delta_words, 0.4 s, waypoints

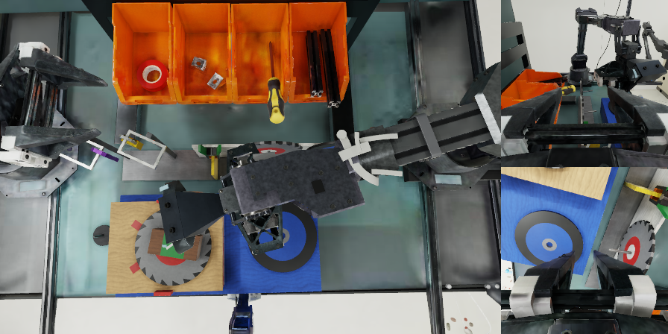R 17 494 22, 5 100 -2, -26 4 97, 26. L -193 353 135, 100 -4 -2, -2 -3 -100, 61. Camera 682, 2 99 16, 100 -2 0

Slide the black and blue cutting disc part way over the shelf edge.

R left 24 down 38 near 66 tipaway 2 cw 14 tipleft 2 close 1 L tipaway 0
